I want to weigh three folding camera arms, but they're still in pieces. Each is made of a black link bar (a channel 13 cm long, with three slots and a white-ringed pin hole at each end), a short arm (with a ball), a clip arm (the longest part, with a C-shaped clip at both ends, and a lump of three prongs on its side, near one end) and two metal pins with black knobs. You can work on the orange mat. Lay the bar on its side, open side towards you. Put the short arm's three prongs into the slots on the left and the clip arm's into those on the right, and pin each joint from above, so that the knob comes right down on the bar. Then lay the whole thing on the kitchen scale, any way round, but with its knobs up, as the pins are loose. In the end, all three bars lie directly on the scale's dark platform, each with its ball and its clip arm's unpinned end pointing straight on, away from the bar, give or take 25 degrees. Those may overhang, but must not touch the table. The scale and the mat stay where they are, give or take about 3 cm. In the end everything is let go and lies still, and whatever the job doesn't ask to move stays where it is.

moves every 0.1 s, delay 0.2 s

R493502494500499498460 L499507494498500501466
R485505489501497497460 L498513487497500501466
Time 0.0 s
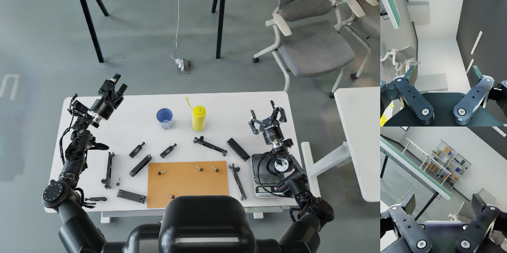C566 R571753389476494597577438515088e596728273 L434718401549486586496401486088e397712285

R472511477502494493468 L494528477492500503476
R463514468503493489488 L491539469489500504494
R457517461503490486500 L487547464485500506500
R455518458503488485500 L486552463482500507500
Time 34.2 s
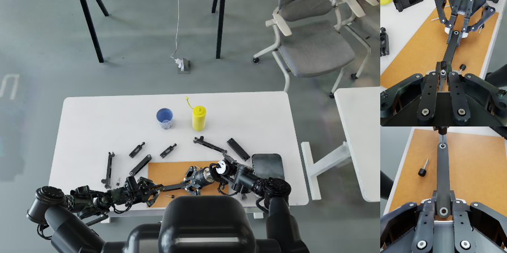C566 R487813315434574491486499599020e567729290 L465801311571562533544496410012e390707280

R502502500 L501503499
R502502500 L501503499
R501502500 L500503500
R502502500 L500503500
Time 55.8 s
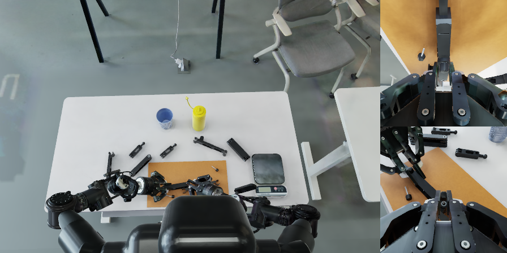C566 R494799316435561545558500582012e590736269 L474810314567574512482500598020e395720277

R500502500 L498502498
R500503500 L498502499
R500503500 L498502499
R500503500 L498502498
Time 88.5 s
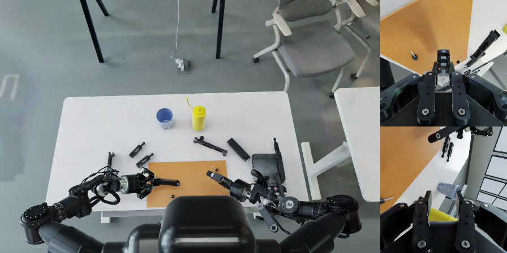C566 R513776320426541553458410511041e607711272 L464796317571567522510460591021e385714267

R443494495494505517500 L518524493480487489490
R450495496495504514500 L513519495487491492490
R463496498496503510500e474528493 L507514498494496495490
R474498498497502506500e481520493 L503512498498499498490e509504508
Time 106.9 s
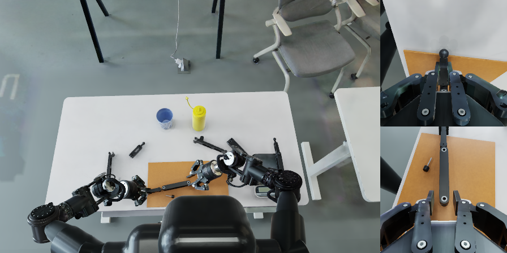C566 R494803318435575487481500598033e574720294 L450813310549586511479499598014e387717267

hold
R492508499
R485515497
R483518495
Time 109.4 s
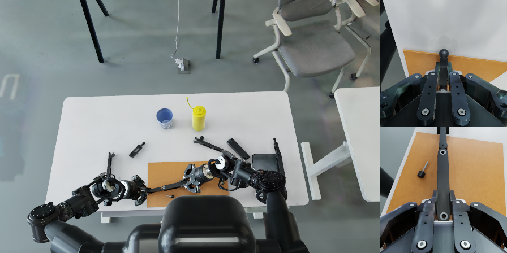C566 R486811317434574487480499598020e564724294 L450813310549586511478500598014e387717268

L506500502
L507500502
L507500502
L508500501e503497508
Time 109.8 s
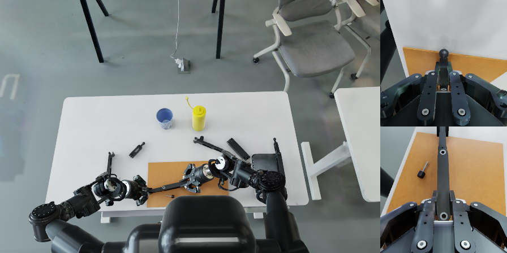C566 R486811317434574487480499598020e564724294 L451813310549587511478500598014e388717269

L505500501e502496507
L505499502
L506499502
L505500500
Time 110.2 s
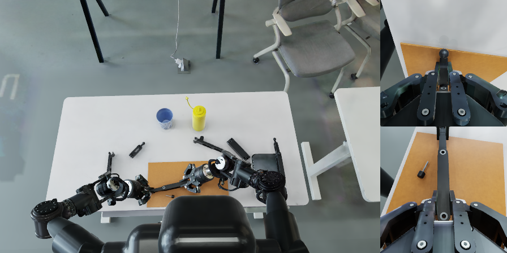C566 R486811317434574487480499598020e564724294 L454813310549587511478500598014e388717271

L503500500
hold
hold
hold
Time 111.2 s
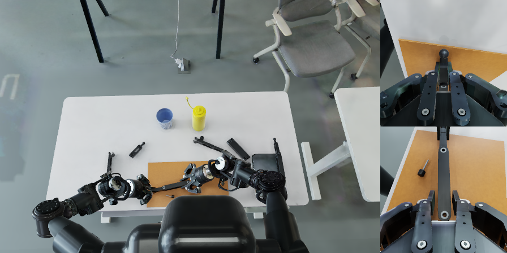C566 R487811317435575488480499598031e564724294 L455813311549587511478500598014e389717271

R519478502520478500500e518465514
R518483499529468501494e512462515
R519489498536460500494
R515491496536458500500
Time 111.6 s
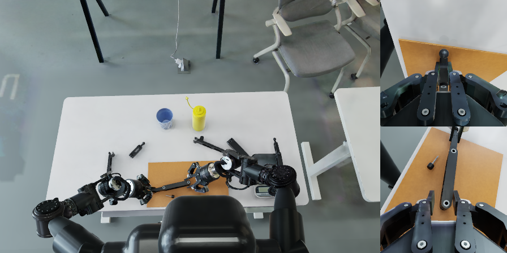C566 R494805316437576488459480589031e571715298 L455813311549587511478500598014e389717271

R513492495536458501500
R510493493536458501500
R509494490536458501500
R500495489536459501500
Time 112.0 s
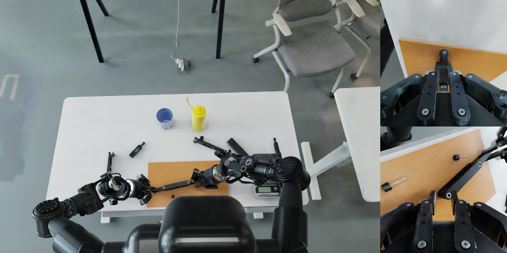C566 R500802315443582494420446527027e574704301 L455813311549587511478500598014e389717271

R494497487536459501500
R487498488536458501500
R485499489536458501500
R482500490535458501500
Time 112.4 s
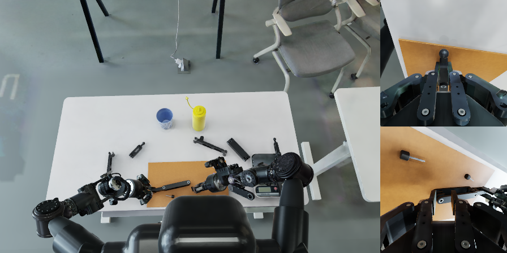C566 R500802311443582504429453448027e572698303 L455813311549587511478500598014e389717271

R481501490535458500500e477502503
R473504488524472500500e480511501
R466507485511487501500
R471509486504494501500
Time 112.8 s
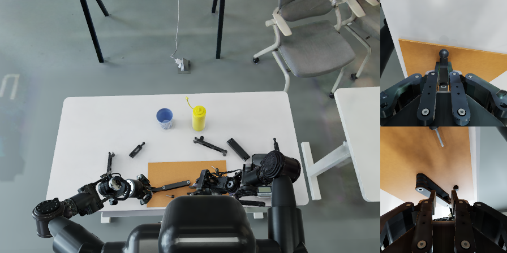C566 R493802307439579510475494403027e563698304 L455813311549587511478500598014e389717271

R479509489
R490505494e502513497
R495501497e508508498
hold
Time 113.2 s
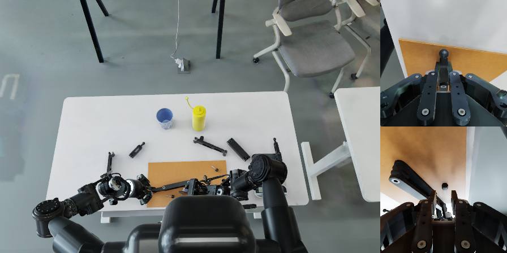C566 R483806303438577510484500401027e556704304 L455813311549587511478500598014e389717271

hold
hold
hold
R493507501
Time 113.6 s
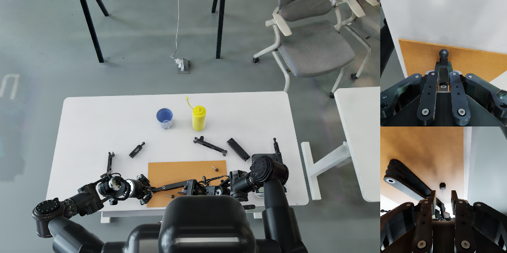C566 R483806302438577510484500401027e557706303 L455813311549587511478500598014e389717271

R487515503
R485518501
R485517500e500525490
R488512500e505523491
R493509500
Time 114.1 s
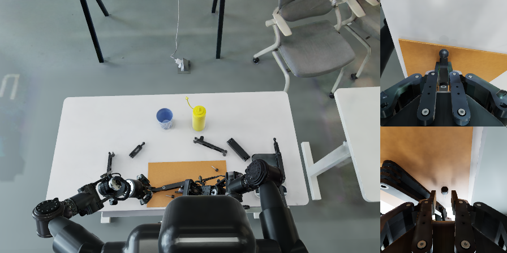C566 R478811304438577511484501401027e554711301 L455813311549587511478500598014e389717271

R497505500499501500473
R498502498499500500473
R499500499500500501486
R499500499500500501488
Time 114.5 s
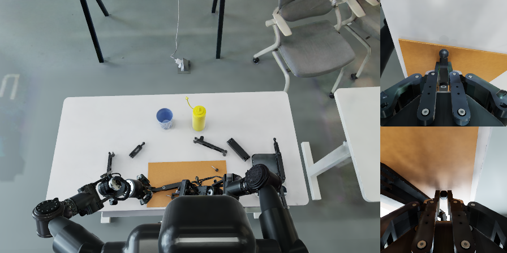C566 R476815304438577510483500401013e555716299 L455813311549587511478500598014e389717271

R500500499500500500488
R500500499500500500488
hold
hold
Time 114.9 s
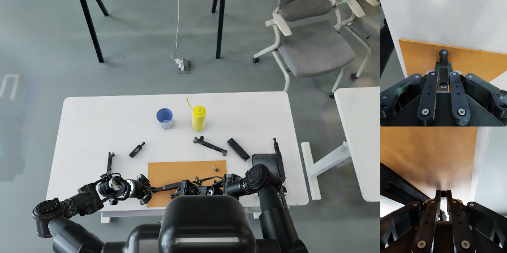C566 R476815304437577510483500401012e555716299 L455813311549587511478500598014e389717271

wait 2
R500491500
R500481500
R510477504491511507490
R520478506483522514490e552506492
R530484507476531518490e562517480
R532489505471536520490
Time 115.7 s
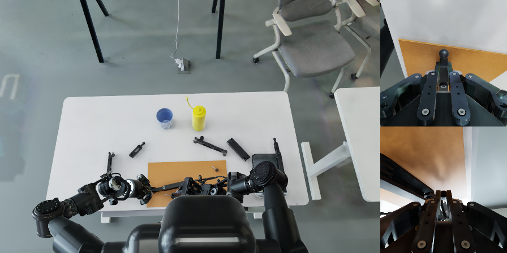C566 R477807304433573510474490404012e562714299 L455813311549587511478500598014e389717271

R533492506469537519490
R531491505468537519490
R526489507467537517490
R522486507465537516490
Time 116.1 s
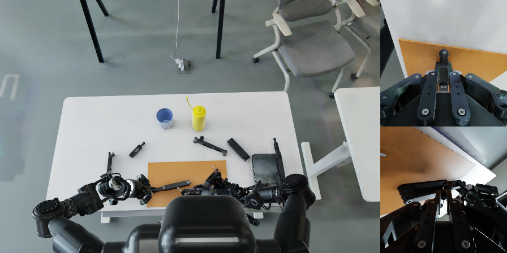C566 R489801307421558520443443441012e583721290 L455813311549587511478500598014e389717271

R502485506464536515490
R486488505463535515490
R474490503462534516490
R472493502461533515490
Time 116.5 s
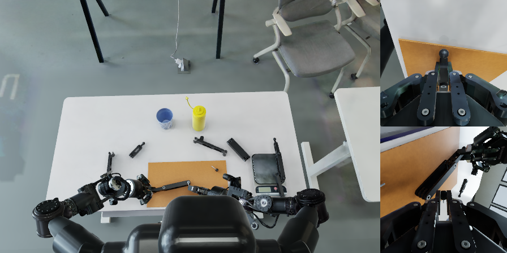C566 R495797310424555534446417513012e593725279 L455813311549587511478500598014e389717271

R469494501460531515490
R468495500460531516490
R466497501460529517490
R464499501460528518490
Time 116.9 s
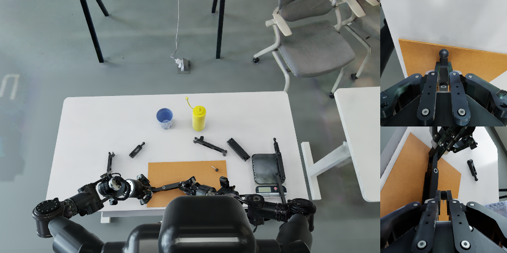C566 R484794311430561537485437576012e585736273 L455813311549587511478500598014e389717271

R467501503467524515490
R469503502472519514490
R480509501483512509490e480506498
R491514501492505504490e492500505
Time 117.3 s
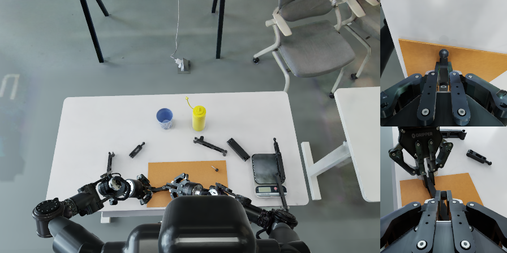C566 R470794312428562530528486595012e572745266 L455813311549587511478500598014e389717271

R498509502
R500502502
hold
hold
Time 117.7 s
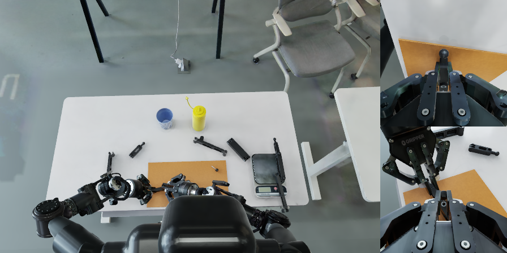C566 R467798312427562528536500593012e568746267 L455813311549587511478500598014e389717271

hold
Re504494512
Re508486525
R502500503e508482531
R502501503e506479532
R503502504
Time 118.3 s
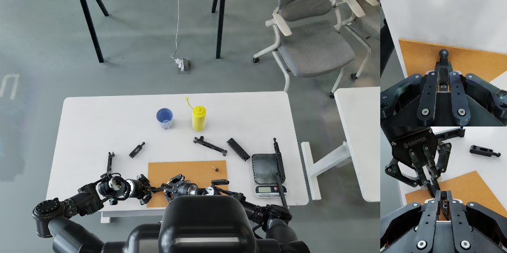C566 R466798311426561528536501593012e569744271 L455813311549587511478500598014e389717271

R506503506502501498490
R505503503
R503502501
R502501501
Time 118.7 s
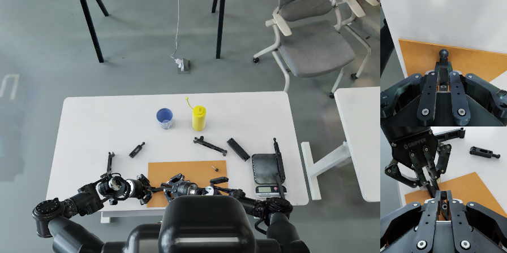C566 R466797312426561528535500594012e570741276 L455813311549587511478500598014e389717271

hold
hold
hold
hold
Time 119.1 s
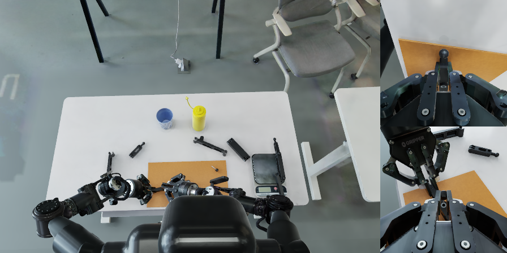C566 R466798312426561528536500593012e570739278 L455813311549587511478500598014e389717271

hold
R500502499
R501503499
R501504499
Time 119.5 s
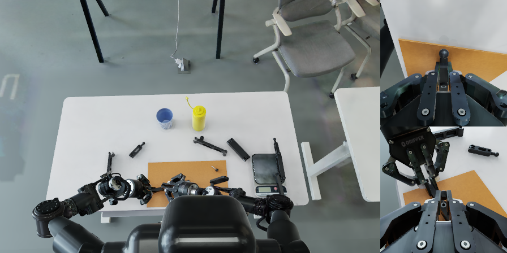C566 R466798312426561528536500593012e570739278 L455813311549587511478500598014e389717271

R501504499
R500504499
R500504499
R500503498
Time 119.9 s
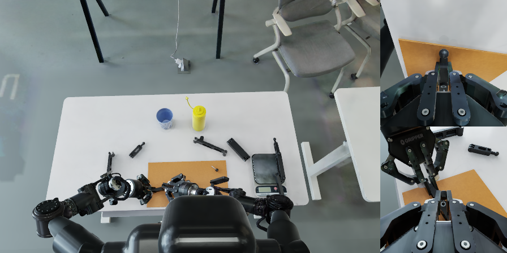C566 R467799312426561529536500593012e570739278 L455813311549587511478500598014e389717271

R500502498
hold
hold
R499502499
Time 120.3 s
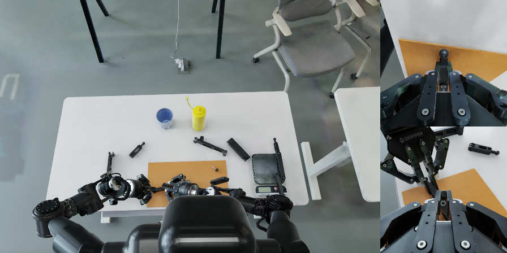C566 R467799312426561529536500593012e570739278 L455813311549587511478500598014e389717271

R499504499
R500504499
R500503500
R500503500
R500503500
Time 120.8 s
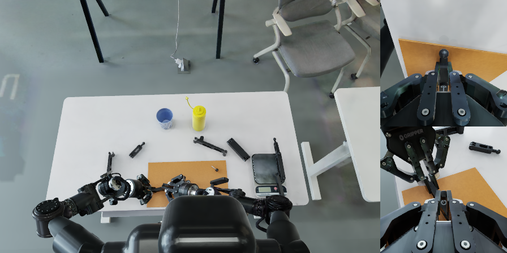C566 R467801312426561529536500593012e570740278 L455813311549587511478500598014e389717271

R500503499
R500503500
R500503500
R500503500
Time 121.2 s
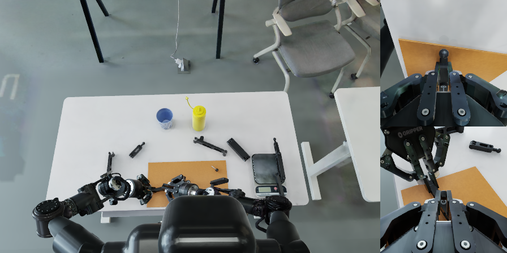C566 R467802312426561529536500593012e570740278 L455813311549587511478500598014e389717271

R499504499
R499505499e498498504
R500505499e498497505
R500504501
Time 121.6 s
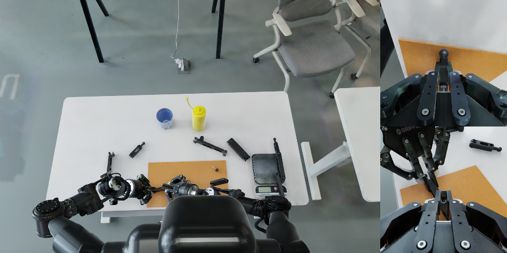C566 R467803312426561529536500593012e569740278 L455813311549587511478500598014e389717271

R500504501
R500504501
R500505501
R500505500
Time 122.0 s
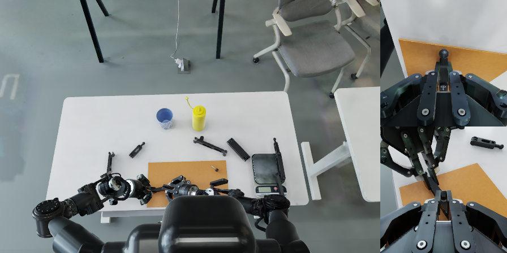C566 R467805312426561528536500593012e568740278 L455813311549587511478500598014e389717271

R500505499
R500505499
R500503500
hold
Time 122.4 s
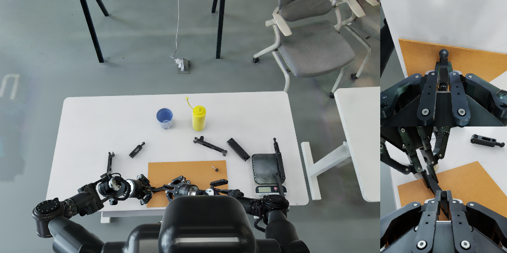C566 R467807312426561529536500593012e568740278 L455813311549587511478500598014e389717271

hold
hold
R500501500500500499514 L500500500500499499514
R500501500500500499511 L500500500500499499514
R504493499500500499507 L495493498500500500511
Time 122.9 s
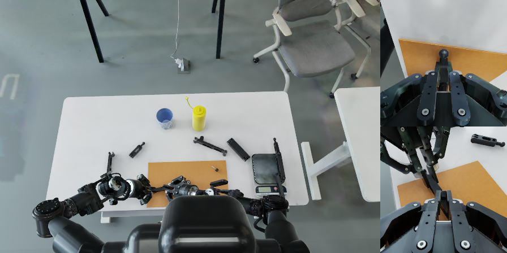C566 R467807312426561528536500593013e568740278 L455813311549586511478500598015e389717271

R508485498 L490485498
R517476498500491496510 L481474499504506505505
R526472498500482492510 L473467501507512509505
R536473504501476486507 L465470504513521516500
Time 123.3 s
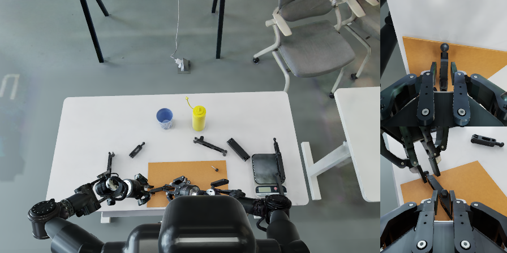C566 R469804310427563526533500594023e571737280 L453809310549587511480499598028e387714270

R540476504501472481500 L459476507517528521500
R541475507500476477500 L461483508518531523500e495466505
R540475507499479475500 L461488510519532524500e497470504
R530472505499485479500e479438528 L463493512519532523500
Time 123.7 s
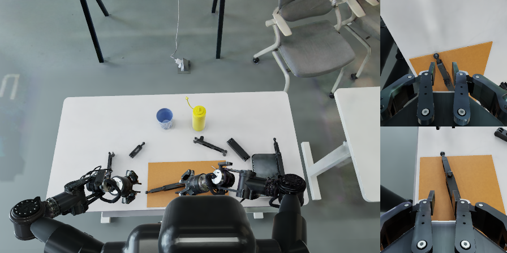C566 R484795308439579499498499600031e577720293 L438799311530594516516479596031e382701269

R523472506500490482500e476442521 L463497512519532523500
R510480501500493487500 L464503510519532524500
R498489499501497492500 L466506511518532524500
R496496496500499496500 L467511512517531523500e502502505
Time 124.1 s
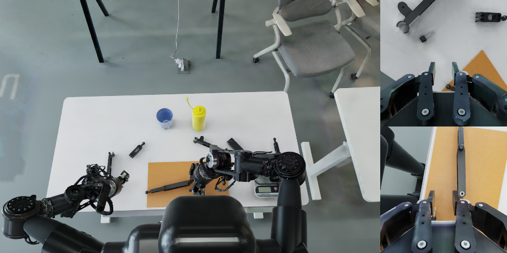C566 R496785309466593486480507598031e570698303 L422797317507593535568469567031e381693270

R497498498e489485503 L465515513517530522500e503507506
Re490483502 L470516514514525519500
R500499503 L475518511510520516500
R499499501 L483516508507514511500
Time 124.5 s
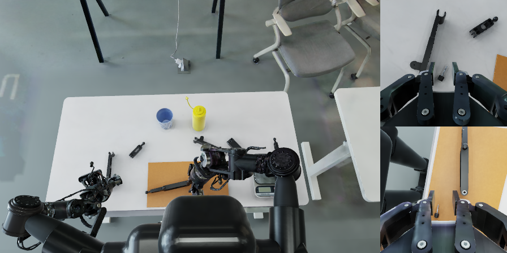C566 R496784308471594485479509597031e565693305 L408800324499581559596485522031e382695271

L487513505504509507500
Re493488501 L494507502502504503500e499509495
Re493488501 L498504499e497505494
R500499503 L498503496
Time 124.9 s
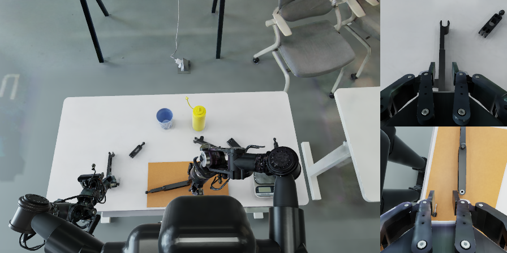C566 R496784308471595486479508597031e564691305 L401805328499574567600498502031e383700272

L498502497
L499501499
hold
hold
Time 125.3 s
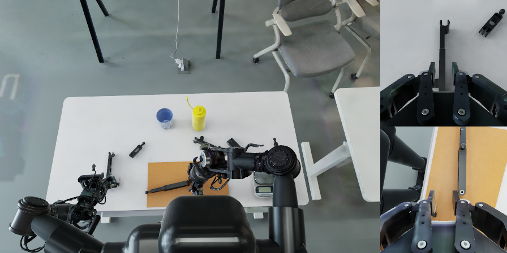C566 R496784308471595486478508597031e563689305 L401806328499574567600499502031e383701271

hold
hold
hold
hold
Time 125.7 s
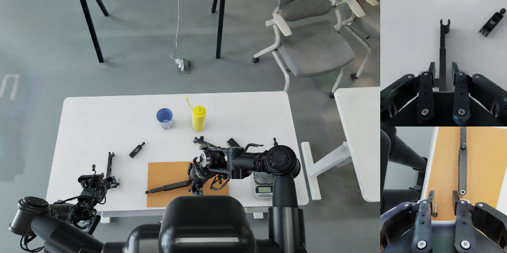C566 R496784308471595486478508597031e563688305 L401806328499574567600499503031e383701271

L499508506
L499516512
L502518514
L503517513
L502512510
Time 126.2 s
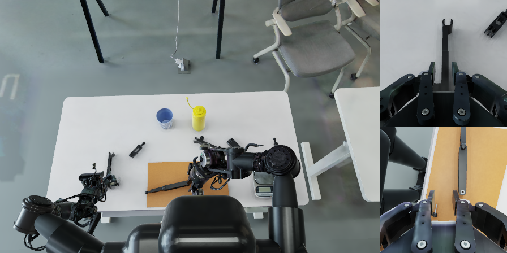C566 R496784308471595486478508597031e562688305 L400810331498574567600499503031e384704273

L502509507e502510498
L502505504499501500468e500506496
L501502500499501500468
L501500499500500500480
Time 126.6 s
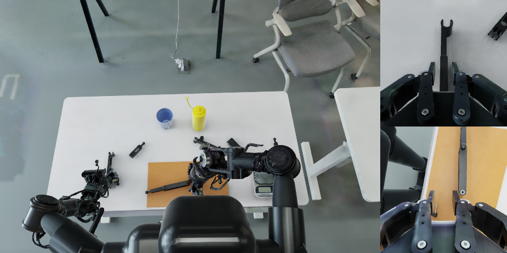C566 R496784308471595486478508597031e562688305 L400814335499574567600499503026e386709274

L500500500500500500489
L501500500500500500489
L501500501500500500489
hold
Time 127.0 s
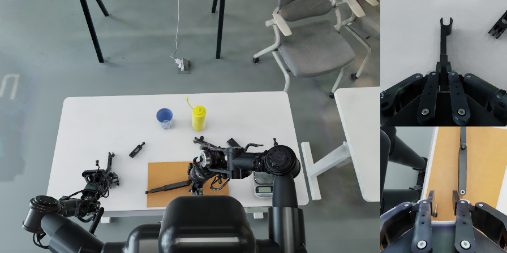C566 R496784308471595486478508597031e562688305 L400815335499575566600499502012e386708273

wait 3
L500491500
L500482500
L504467496500506498490
L509457491499511496490
L520456484499516495490
L530459479500520495490
